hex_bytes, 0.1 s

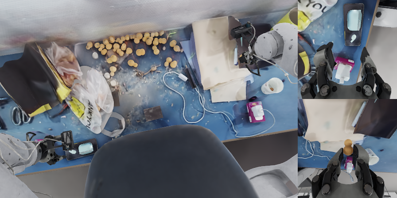R 399 841 322, 2 99 15, 93 -8 36, 21. L -352 884 -41, 26 96 7, 25 0 -97, 60. Camera 1009, 0 98 18, 100 0 0

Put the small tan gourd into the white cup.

66197B854832789893DA18008008008008008007F8
